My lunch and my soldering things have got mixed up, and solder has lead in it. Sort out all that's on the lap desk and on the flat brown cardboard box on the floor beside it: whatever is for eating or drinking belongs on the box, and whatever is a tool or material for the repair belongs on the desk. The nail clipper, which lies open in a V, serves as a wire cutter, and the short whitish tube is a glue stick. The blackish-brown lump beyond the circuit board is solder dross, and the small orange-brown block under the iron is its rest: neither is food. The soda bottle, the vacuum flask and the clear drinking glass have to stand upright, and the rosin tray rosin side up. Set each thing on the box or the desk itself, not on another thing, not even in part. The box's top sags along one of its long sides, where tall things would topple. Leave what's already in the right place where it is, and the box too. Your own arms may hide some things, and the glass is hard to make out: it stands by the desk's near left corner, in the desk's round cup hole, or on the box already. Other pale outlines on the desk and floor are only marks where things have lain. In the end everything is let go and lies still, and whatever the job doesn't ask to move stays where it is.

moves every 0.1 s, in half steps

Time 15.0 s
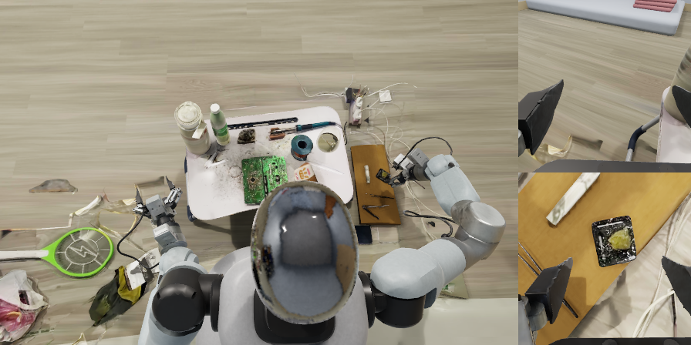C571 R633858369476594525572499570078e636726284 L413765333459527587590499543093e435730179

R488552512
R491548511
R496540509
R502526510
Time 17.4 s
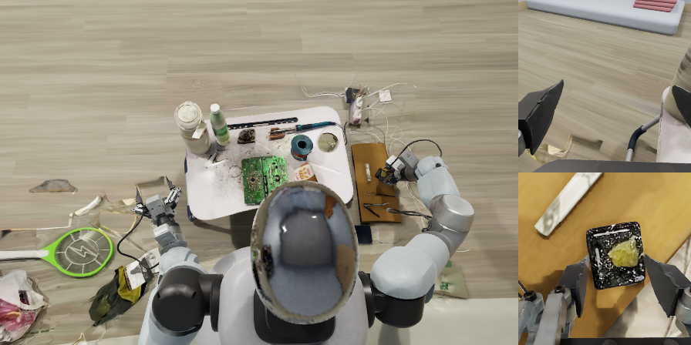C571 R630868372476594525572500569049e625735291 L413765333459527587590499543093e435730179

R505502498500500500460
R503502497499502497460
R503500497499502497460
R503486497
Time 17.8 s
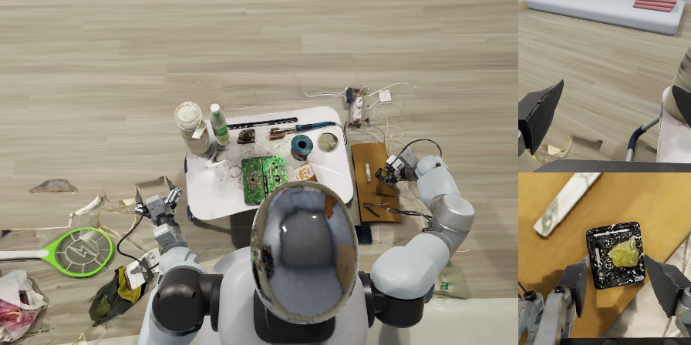C571 R630868372477594525573500569049e626734291 L413765333459527587590499543093e435730179

R502470496
R501454498
R494444499
R492464503
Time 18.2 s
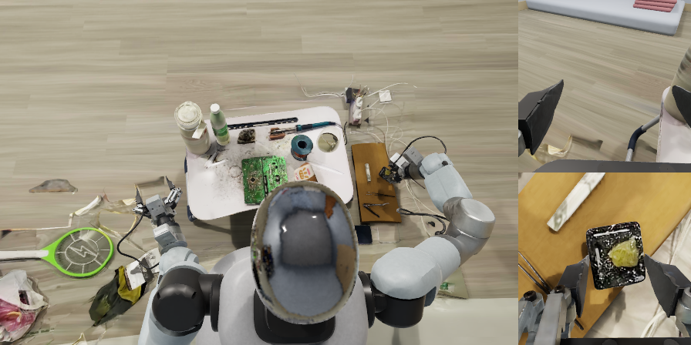C571 R632859371477594525573500569049e633728286 L413765333459527587590499543093e435730179

R491486505
R495498502
hold
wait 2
R497484501
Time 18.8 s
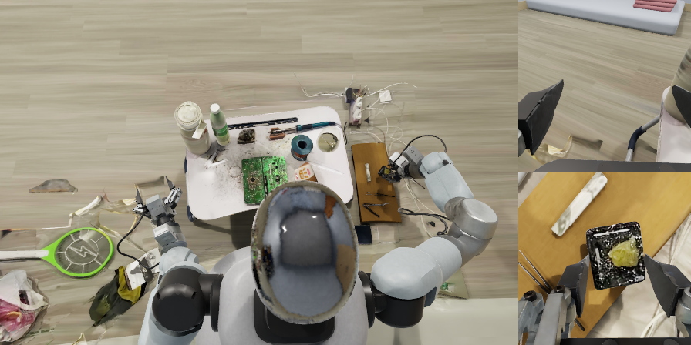C571 R631858371477594525572500569049e635726285 L413765333459527587590499543093e435730179

R496470500
R479444497502506501490
R464426497502510501490
R434406490501516503490
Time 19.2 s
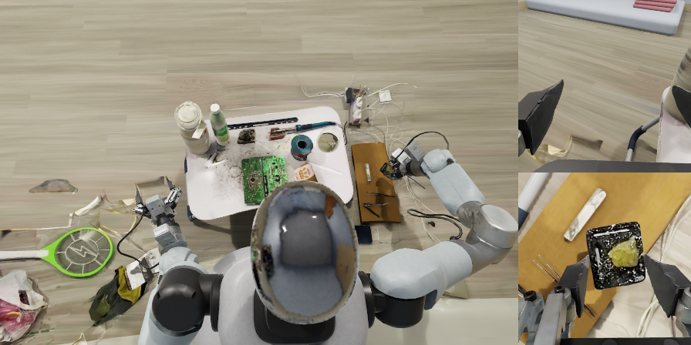C571 R628846370480594527578499563049e642719279 L413765333459527587590499543093e435730179

R413396485501522503490
R400386483501522503490
R398386482501524503490
R400386483501526503490
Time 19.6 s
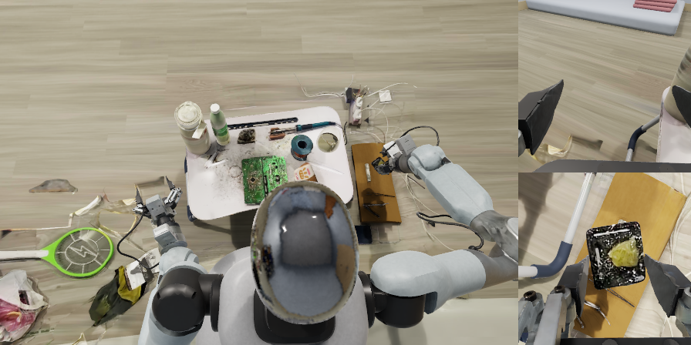C571 R612824368485594531590500544049e649709270 L413765333459527587590499543093e435730179

R396390482501526503490
R395402479501526498490
R387414473501526498490
R376436472502524501490
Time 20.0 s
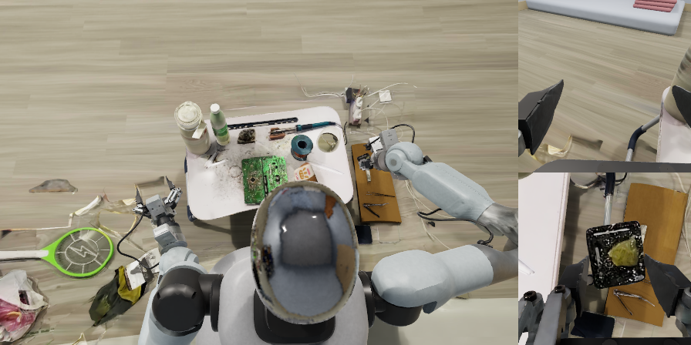C571 R593806364494594533598499522049e650700274 L413765333459527587590499543093e435730179

R371452479503522503490
R381472481501520503490
R393486484499516502490
R414506487499512502490
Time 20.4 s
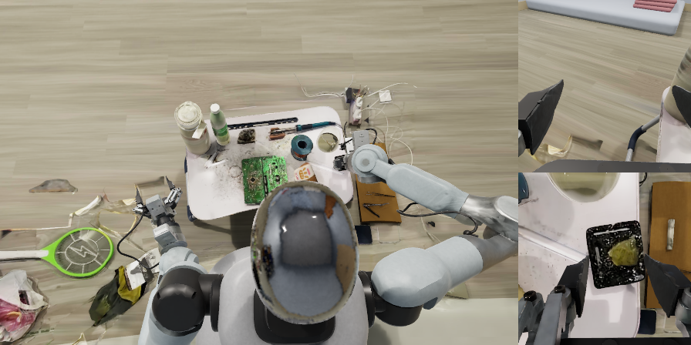C571 R571801361498594534600500507049e645707284 L413765333459527587590499543093e435730179

R432520491502510501490e467528549
R465540491e478520529
R487548494
R504542500
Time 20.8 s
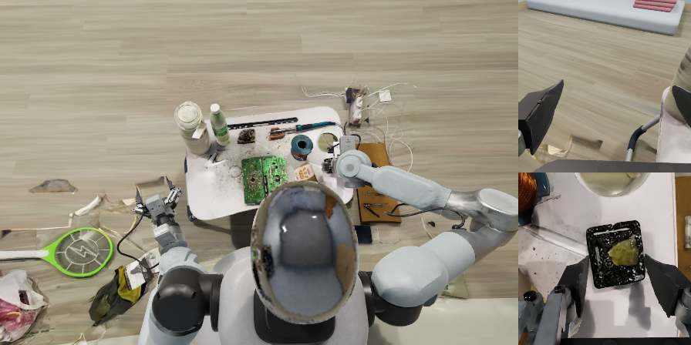C571 R564808360499594535600500503049e641711289 L413765333459527587590499543093e435730179

R502532496
R501516498
R500508496
R499504497498500499514
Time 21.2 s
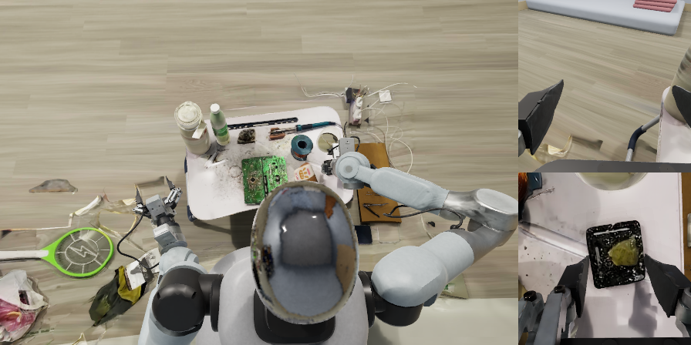C571 R564810360499594535600500503050e640712290 L413765333459527587590499543093e435730179

R499502497498500499513
R499502497500500500511
R500500500500500500505
hold
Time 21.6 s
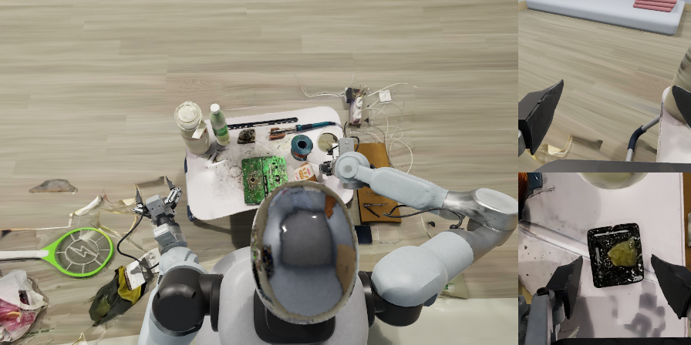C571 R564810360499594535600500503061e640712290 L413765333459527587590499543093e435730179

hold
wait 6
R501486494
R500472489
R498440484504496502530
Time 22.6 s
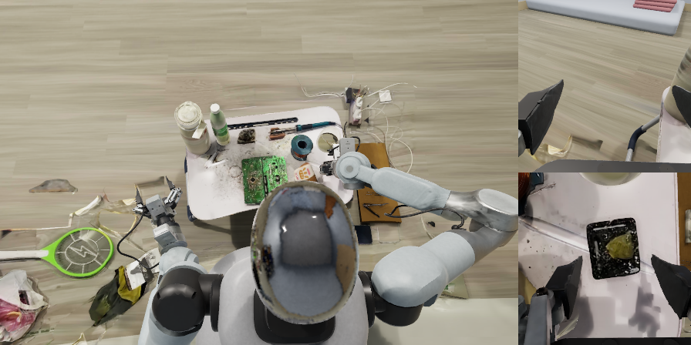C571 R565807358500594534600499503065e641711289 L413765333459527587590499543093e435730179

R499418478505492502530
R476416470510488502522
R452424465513484501508
R417448451514480504500
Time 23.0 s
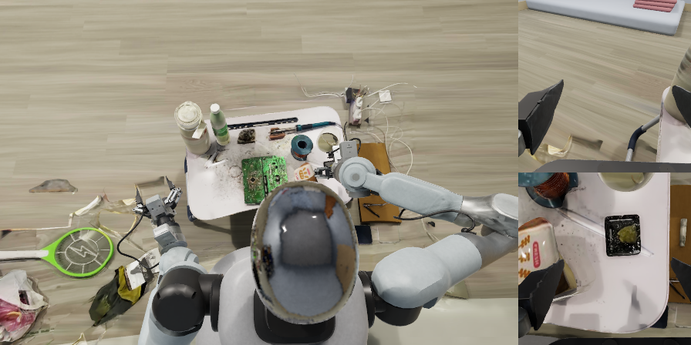C571 R559792352496591541599499512091e644707286 L413765333459527587590499543093e435730179

R397468447516478503500
R398490439512478503500
R410498442508480506500
R439500459505488504500
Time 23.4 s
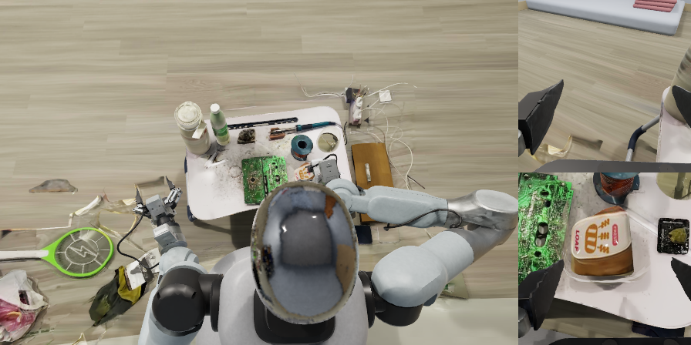C571 R541789343488587548597499525091e639712290 L413765333459527587590499543093e435730179

R459500470504492502500
R480500486
R492502490
hold
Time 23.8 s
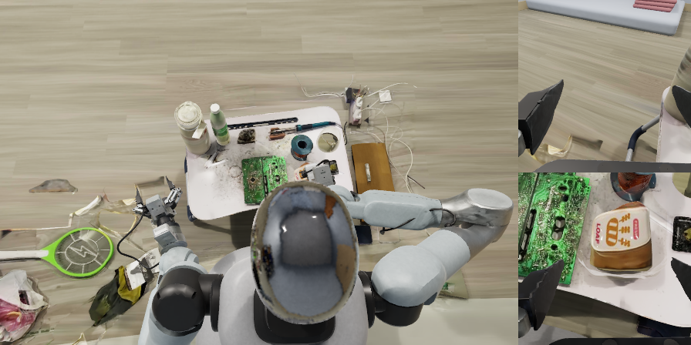C571 R538788341487586549596499527091e638714292 L413765333459527587590499543093e435730179

hold
R504502506499496502500
R510506516499490502500
R512526532501492498500
R506546540
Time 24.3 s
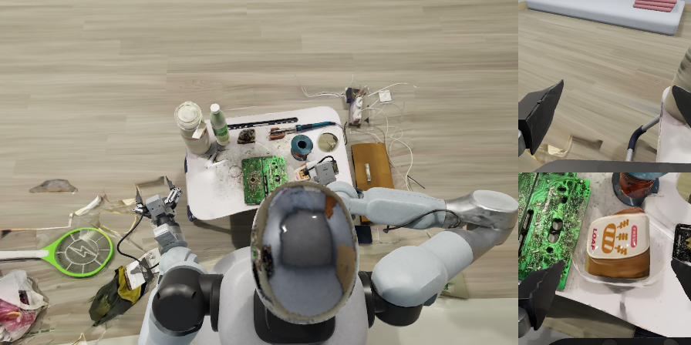C571 R538792344484586548595500532091e639713291 L413765333459527587590499543093e435730179

R498556534
R496556529
R494548524
R496540518
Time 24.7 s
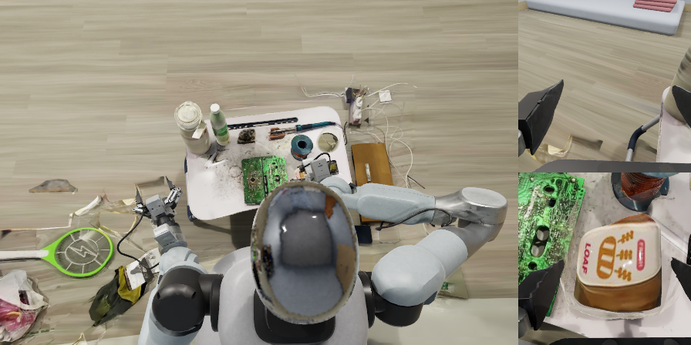C571 R537801350484586548595500533091e636717293 L413765333459527587590499543093e435730179

R497530512
R498522510
R498512505
R499504502
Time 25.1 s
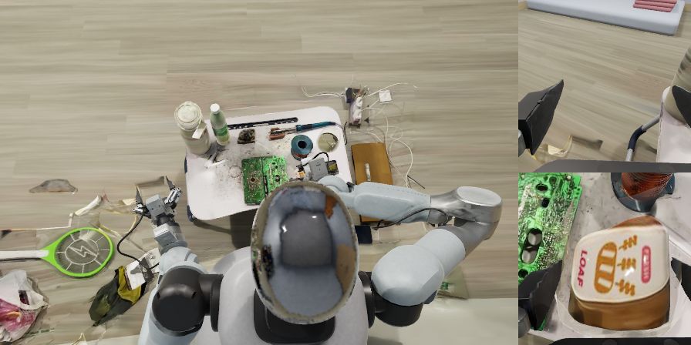C571 R537805352484586548595499532091e635718294 L413765333459527587590499543093e435730179

hold
hold
R501502498499498502460
R501502498499498502460
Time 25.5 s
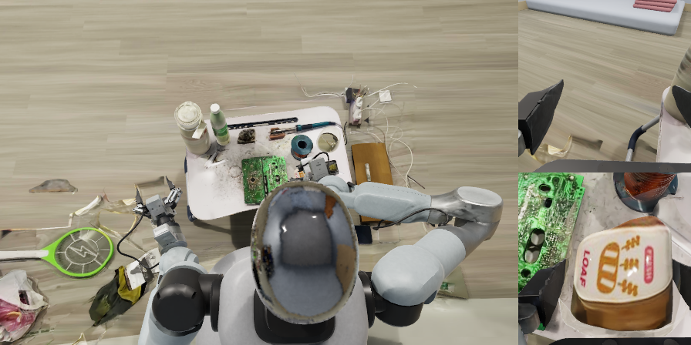C571 R536804352483586548594500533078e635718294 L413765333459527587590499543093e435730179

R504502500500500500460
R500502500500500500460
R500502500498500499460
R501502498498500499460
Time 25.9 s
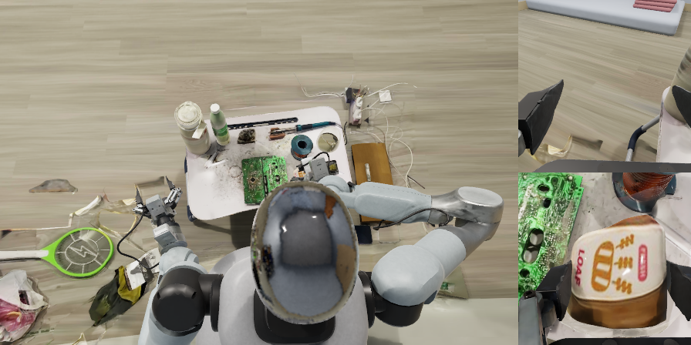C571 R536804352483586548594500533069e635718294 L413765333459527587590499543093e435730179

R501502498500500500460
R501494498
R501486498
R500466500
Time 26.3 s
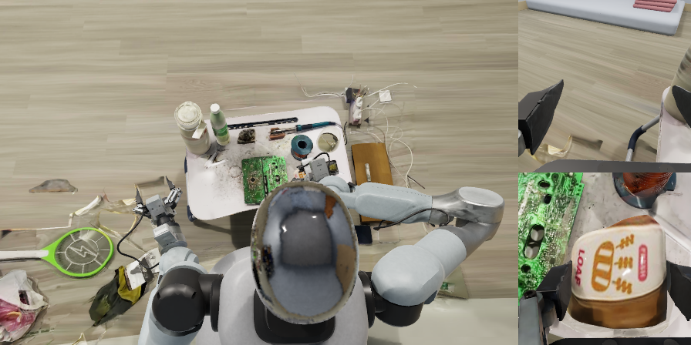C571 R537803351484587547594500533069e635717294 L413765333459527587590499543093e435730179

R499446506
R498444510
R497450507
R498470505
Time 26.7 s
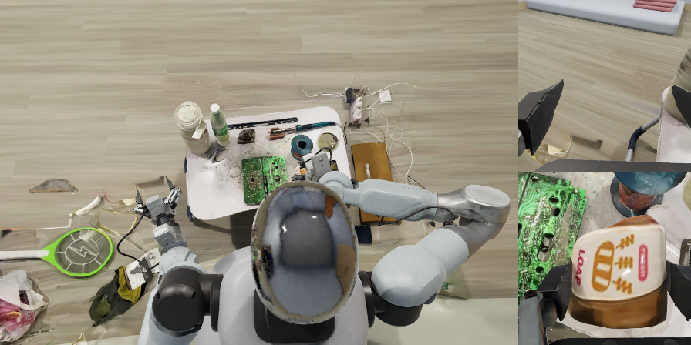C571 R537795351483587547595500533069e636715294 L413765333459527587590499543093e435730179

R498484505
R500494504
R500494504
R500494504
R500494504
R500494504
R498496504
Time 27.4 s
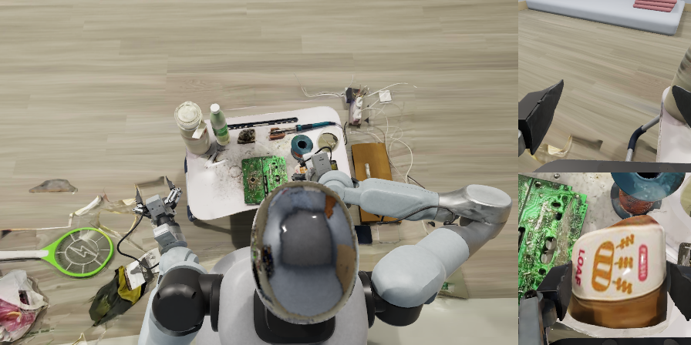C571 R537794351483586548594500533069e637714294 L413765333459527587590499543093e435730179

hold
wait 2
R506490501
R515480500
R544482505500504500490
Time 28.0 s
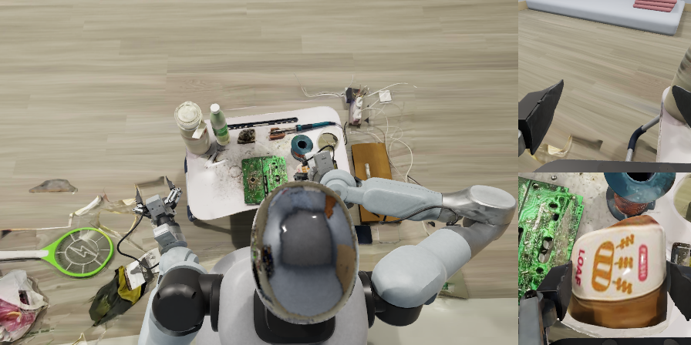C571 R539792352483586548595500532069e639712292 L413765333459527587590499543093e435730179

R567490506500506500490
R601500515501508498490
R617506522501510498490
R629510534501512498490
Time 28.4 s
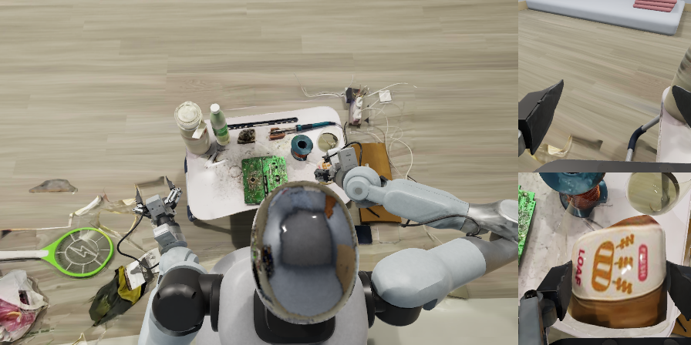C571 R558791355486586548596500528069e648703279 L413765333459527587590499543093e435730179

R630514543500510500490
R630520552500512500490
R631522559501512498490
R623536562499512497490
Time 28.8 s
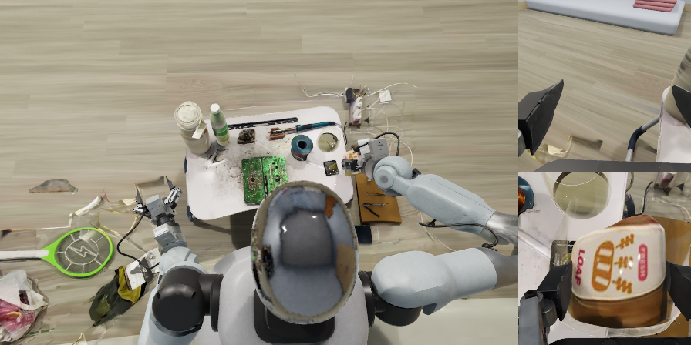C571 R582796365488586549598501522069e652696270 L413765333459527587590499543093e435730179

R618548564499512497490
R608568562501512498490
R602584555499512497490
R590600548496512498490
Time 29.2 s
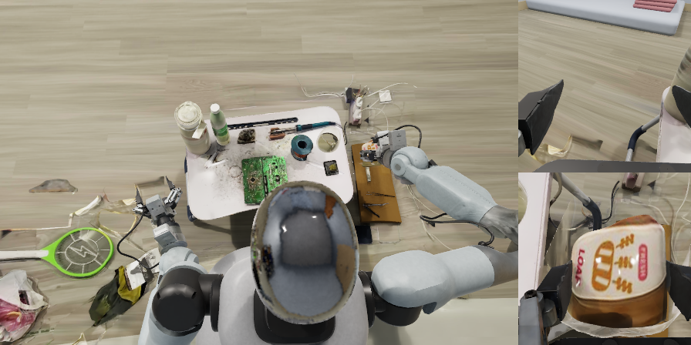C571 R602809378492586550599501515069e651699273 L413765333459527587590499543093e435730179

R584602551499510497490
R581608548499510497490
R581610548498510499490
R577608544499508497490
